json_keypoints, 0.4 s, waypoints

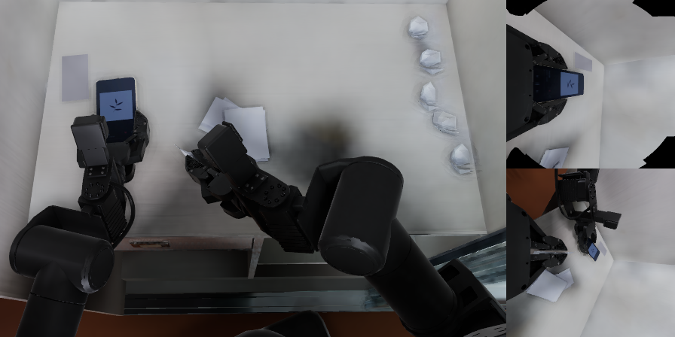R 426 -80 110, 69 33 -64, 43 -90 0, 8. L 592 37 16, 86 -21 -47, -23 -97 1, 78. Camera 145 -48 846, 30 -14 -94, -35 -94 3
{"right": {"points": [342.5, -120.1, 186.7, 419.6, -67.3, 110.0, 431.9, -93.0, 110.0]}, "left": {"points": [488.9, 62.2, 71.9, 580.8, -10.3, 16.0, 603.4, 85.3, 15.5]}}

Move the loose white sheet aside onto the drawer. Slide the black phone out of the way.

{"right": {"points": [332.7, -88.0, 154.7, 411.5, -39.0, 78.0, 420.2, -57.0, 78.0]}, "left": {"points": [487.3, 61.9, 76.7, 577.5, -17.5, 20.9, 603.4, 91.8, 20.3]}}
